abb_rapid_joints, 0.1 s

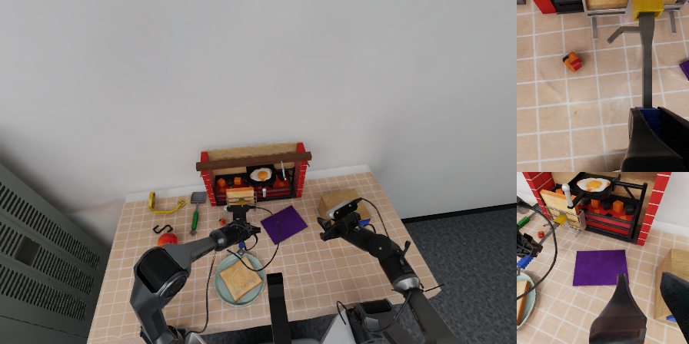R joints 0 51 -31 45 31 -53, 264 -220 227, 76 36 -54, 42 -91 -1, 36. L joints -45 105 -64 36 37 -68, 333 64 75, 47 -1 -88, -8 -100 -3, 18. Camera -121 14 939, 65 -4 -76, -10 -99 -3
T_ROB_R: MoveAbsJ [0.2,50.6,-31.2,45.3,30.5,-53.3], vmax, fine, tool0;
T_ROB_R: g_MoveTo 36.1;
T_ROB_L: MoveAbsJ [-45.4,105.5,-63.8,36.2,37.1,-68.2], vmax, fine, tool0;
T_ROB_L: g_MoveTo 18.0;

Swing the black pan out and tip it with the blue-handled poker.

T_ROB_R: g_MoveTo 35.7;
T_ROB_L: MoveAbsJ [-45.3,106.8,-63.7,34.4,35.2,-66.1], vmax, fine, tool0;
T_ROB_L: g_MoveTo 0.0;
